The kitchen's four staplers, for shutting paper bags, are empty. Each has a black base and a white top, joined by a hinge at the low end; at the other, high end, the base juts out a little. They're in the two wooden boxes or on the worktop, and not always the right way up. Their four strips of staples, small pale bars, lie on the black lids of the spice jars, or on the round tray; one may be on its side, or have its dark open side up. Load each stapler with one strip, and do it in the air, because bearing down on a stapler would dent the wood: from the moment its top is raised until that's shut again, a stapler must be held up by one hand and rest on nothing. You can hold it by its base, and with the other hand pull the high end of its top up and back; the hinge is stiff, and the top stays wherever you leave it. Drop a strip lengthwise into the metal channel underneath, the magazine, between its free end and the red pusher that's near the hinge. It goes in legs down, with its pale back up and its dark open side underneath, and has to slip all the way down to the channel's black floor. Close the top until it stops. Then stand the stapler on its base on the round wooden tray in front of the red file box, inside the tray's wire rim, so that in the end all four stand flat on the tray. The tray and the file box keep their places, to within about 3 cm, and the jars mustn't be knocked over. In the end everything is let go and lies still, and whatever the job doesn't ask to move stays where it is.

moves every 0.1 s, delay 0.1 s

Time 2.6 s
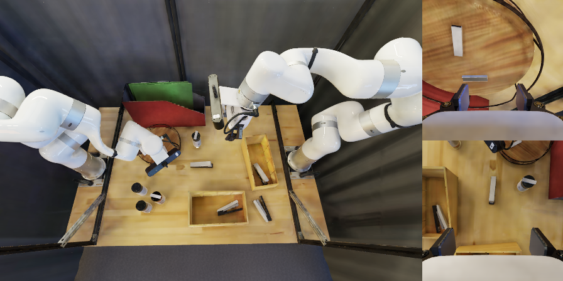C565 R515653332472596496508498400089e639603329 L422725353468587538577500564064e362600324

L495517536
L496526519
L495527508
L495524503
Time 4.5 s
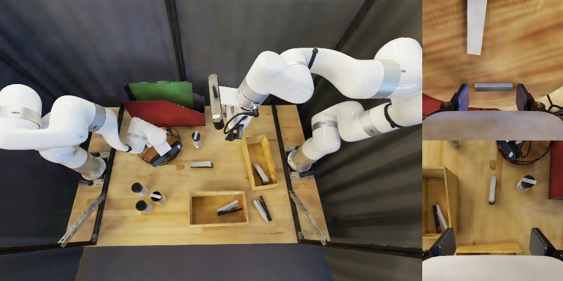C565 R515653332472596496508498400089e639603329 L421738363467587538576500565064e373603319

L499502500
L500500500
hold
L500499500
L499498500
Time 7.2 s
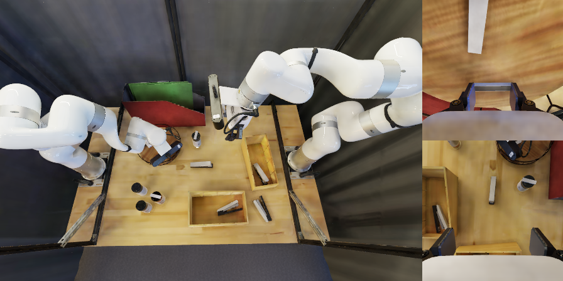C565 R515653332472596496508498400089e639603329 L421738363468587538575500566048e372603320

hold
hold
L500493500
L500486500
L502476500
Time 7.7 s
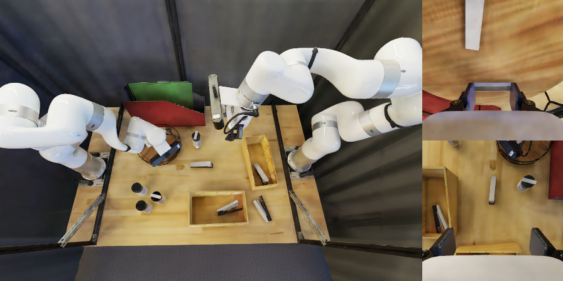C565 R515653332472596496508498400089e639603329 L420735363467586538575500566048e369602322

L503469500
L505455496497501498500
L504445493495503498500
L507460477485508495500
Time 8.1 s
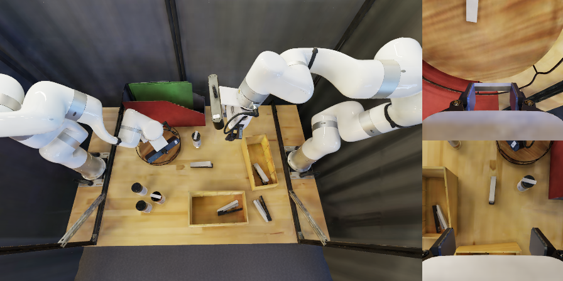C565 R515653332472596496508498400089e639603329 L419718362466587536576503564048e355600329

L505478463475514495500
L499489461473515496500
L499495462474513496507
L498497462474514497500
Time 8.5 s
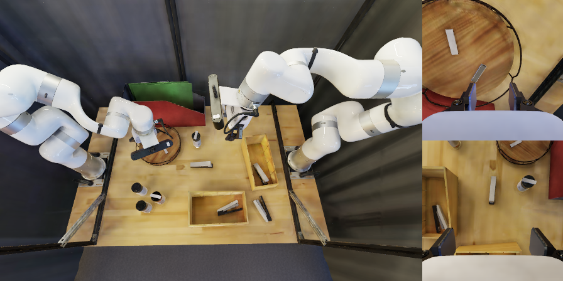C565 R515653332472596496508498400089e639603329 L420712345476597506589520540044e341601338

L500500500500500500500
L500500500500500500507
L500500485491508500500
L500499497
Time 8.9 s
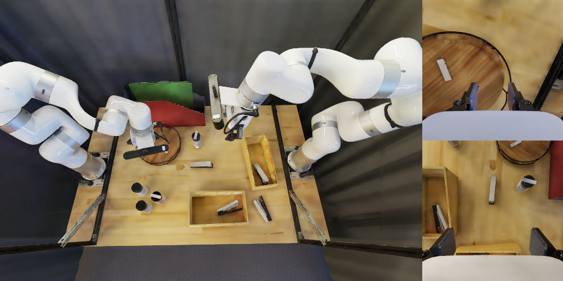C565 R515653332472596496508498400089e639603329 L420712340477597497592523531041e339602340

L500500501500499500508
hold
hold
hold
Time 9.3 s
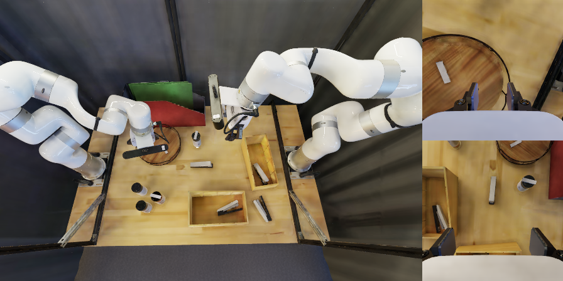C565 R515653332472596496508498400089e639603329 L420712340477597497592523532039e337602341

hold
L497498509
L493497518
L488495530500500499514
L484494538
L484494539499499500496
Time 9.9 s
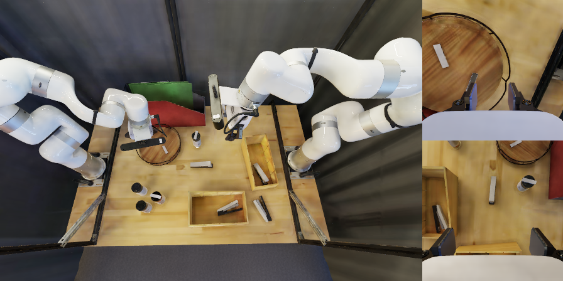C565 R515653332472596496508498400089e639603329 L415710353477597498592523531051e333603343

L485494538499499500495
L489495529500499499495
L492497519
L496499509
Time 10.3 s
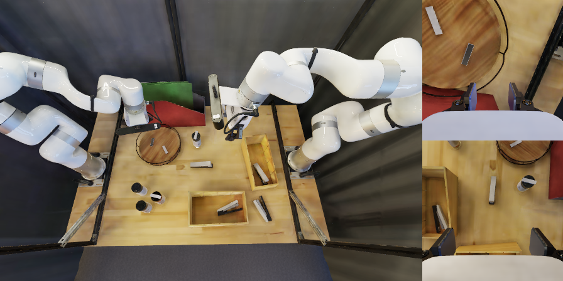C565 R515653332472596496508498400089e639603329 L409708365477597498592523531044e328605344

L499499503
hold
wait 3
L501506499500504498495
L501512499500508496495
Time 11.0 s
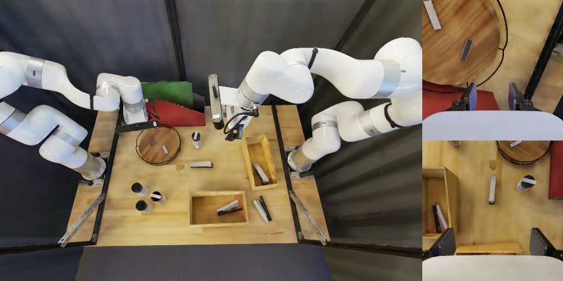C565 R515653332472596496508498400089e639603329 L410708366479598498594521529043e326606344

L500521497499513493495
L501526496498518490495
L498528494497518490495
L499527494498516490495
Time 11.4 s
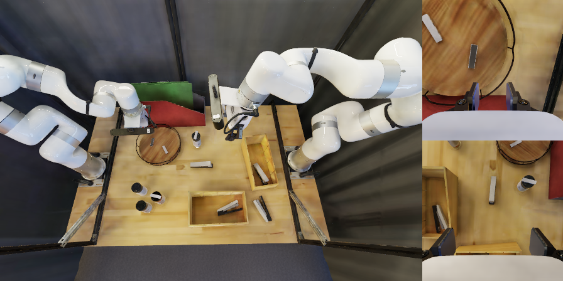C565 R515653332472596496508498400089e639603329 L411718366493600501600507504036e321609347

L498521494498511493495
L497515495498508496495
L499507498499504498495
L498503498
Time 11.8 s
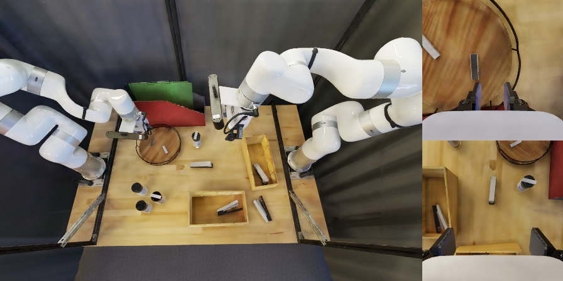C565 R515653332472596496508498400089e639603329 L411724364501600500600499490029e317611348

hold
hold
hold
L500494500
L500487500
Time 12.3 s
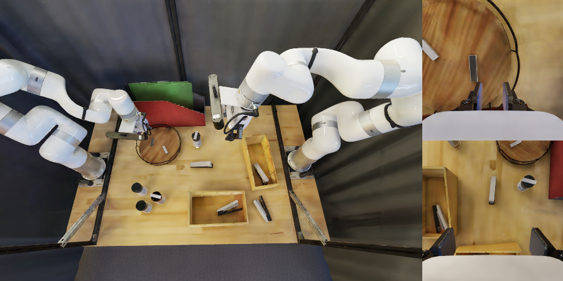C565 R515653332472596496508498400089e639603329 L410724364500600499600500490028e316612348

L502479500
L503474500
L504477501
L503481501
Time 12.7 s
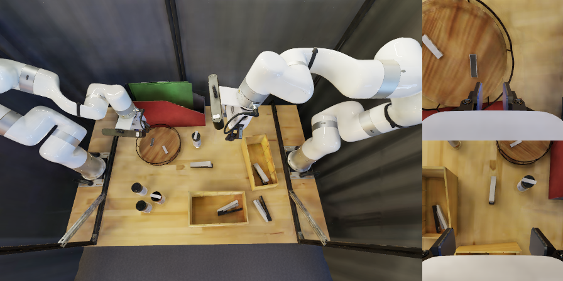C565 R515653332472596496508498400089e639603329 L411715364500600499600500491028e311614348

L502490500
L502496501
hold
hold
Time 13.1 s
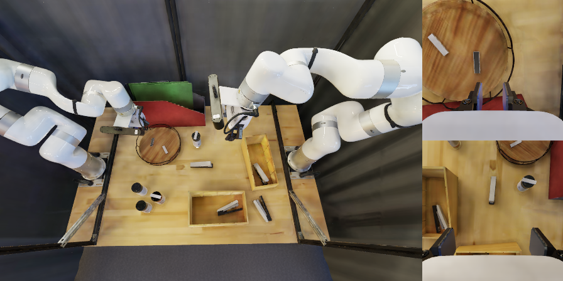C565 R515653332472596496508498400089e639603329 L411713364501600500600499491028e310615348

L500507499
L500514499
L498522499
L498526500
L496523499
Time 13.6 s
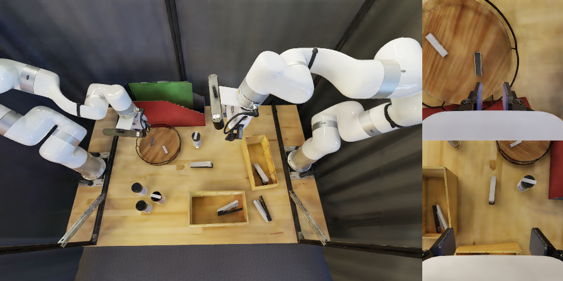C565 R515653332472596496508498400089e639603329 L412720364502600500599498490028e313613349

L496518499
L498509500
L497503500
hold
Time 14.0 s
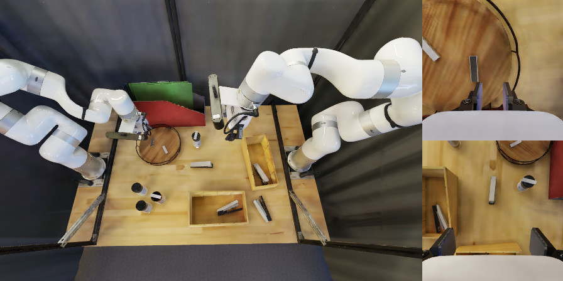C565 R515653332472596496508498400089e639603329 L411724364501600500600499490028e316612349

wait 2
L500494500
L500487500
L502479501
L503475501
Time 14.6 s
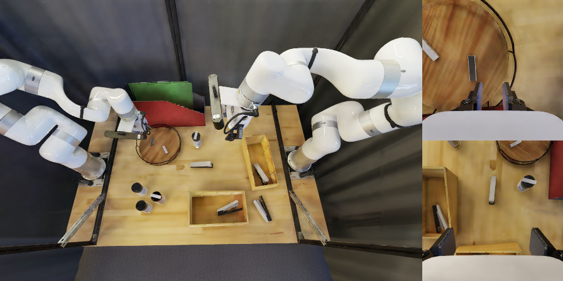C565 R515653332472596496508498400089e639603329 L410720364499600499600501491028e313613349

L504477501
L503481501
L502490500
L502496500
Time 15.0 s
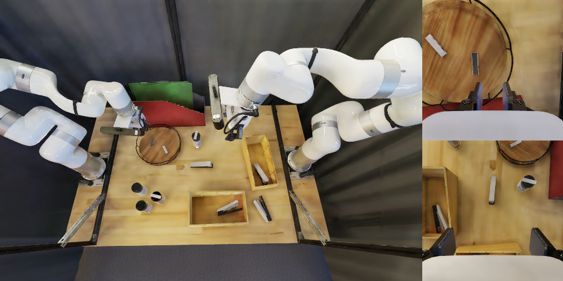C565 R515653332472596496508498400089e639603329 L411713364501600500600499490028e310615349

hold
hold
L501507500500499500500
L501514500
L497522499
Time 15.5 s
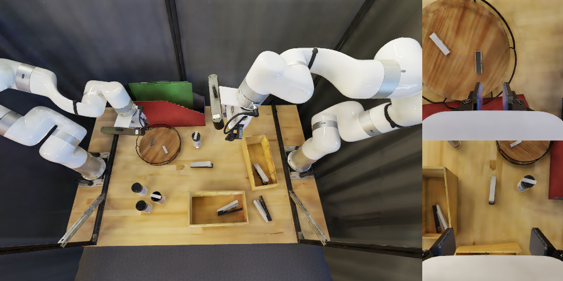C565 R515653332472596496508498400089e639603329 L412715364501600500600499491028e311615349

L497526499
L497523499
L496518500
L498509500
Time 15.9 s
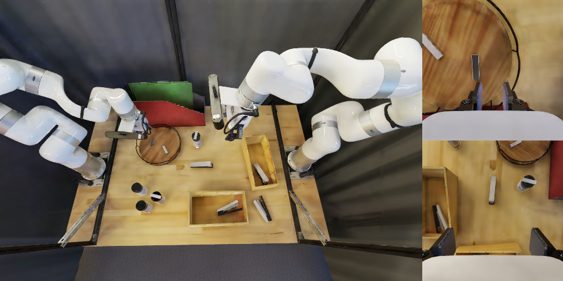C565 R515653332472596496508498400089e639603329 L412723364501600500600499491028e315612349

L498503500
hold
hold
L500494500
L500487500
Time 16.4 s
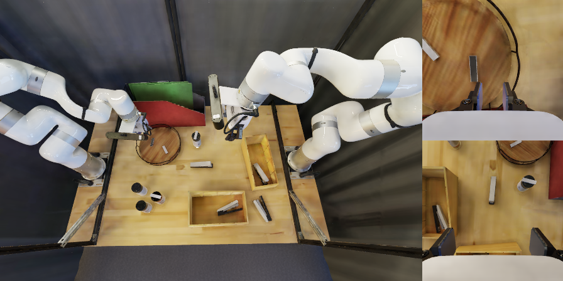C565 R515653332472596496508498400089e639603329 L410724364500600499600500491028e315613349

L502479501
L502475501
L504477500
L504481500
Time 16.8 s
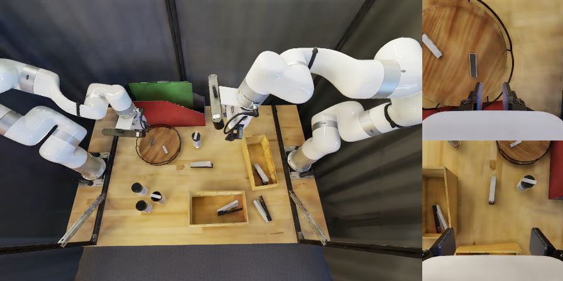C565 R515653332472596496508498400089e639603329 L410715364500600499600500491028e311615349

L502490501
L502496501
hold
hold
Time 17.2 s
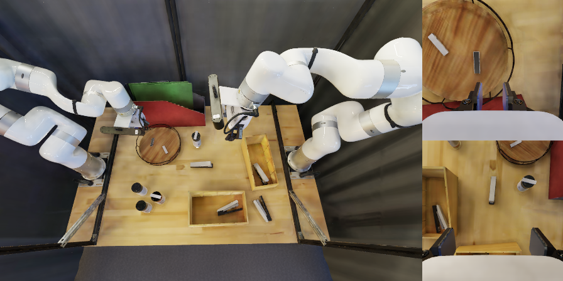C565 R515653332472596496508498400089e639603329 L411713364500600500600500491028e310615349

L500507500
L500514500
L498522499
L498526499
L496523499
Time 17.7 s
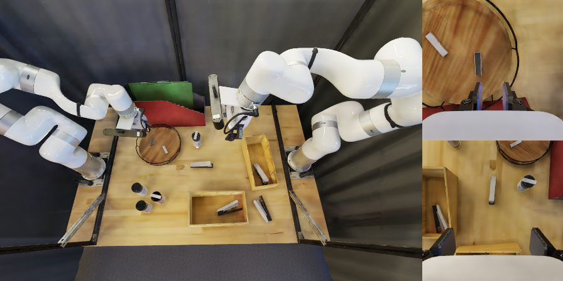C565 R515653332472596496508498400089e639603329 L412720364502600500600498491028e313614349

L496517500
L498509500
L498503500
hold
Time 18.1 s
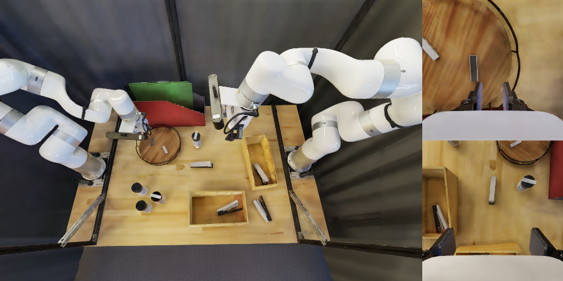C565 R515653332472596496508498400089e639603329 L411724364501600500600499491028e316612350

hold
L500494500
L500487500
L502479501
L502475500
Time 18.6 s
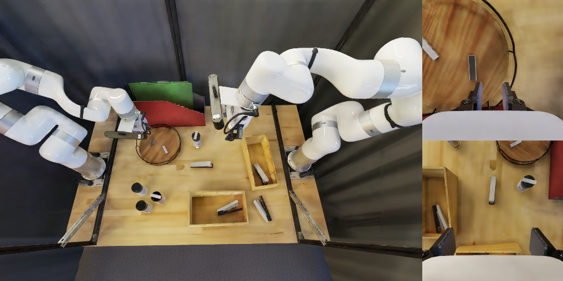C565 R515653332472596496508498400089e639603329 L410720364499600499600501491028e313614349

L504477500
L504481501
L502489501
L502496500
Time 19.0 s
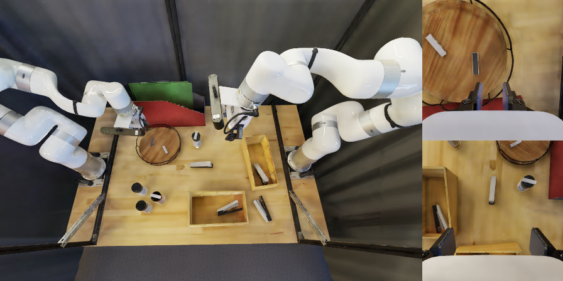C565 R515653332472596496508498400089e639603329 L411713364500600500600500491028e310616349

hold
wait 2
L500507500
L500514500
L498522500
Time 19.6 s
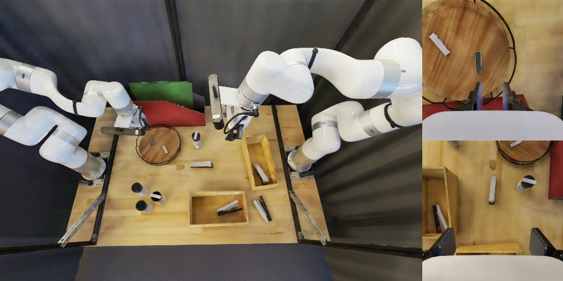C565 R515653332472596496508498400089e639603329 L412715364501600500600499491028e311615349

L498526500
L496523499
L496518500
L498509500
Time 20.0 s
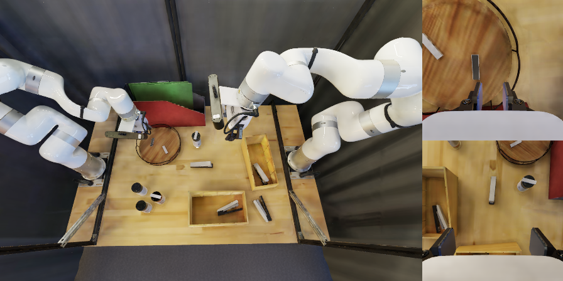C565 R515653332472596496508498400089e639603329 L412723364501600500600499491028e315613350

L497503500
hold
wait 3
L509500495
L519500491
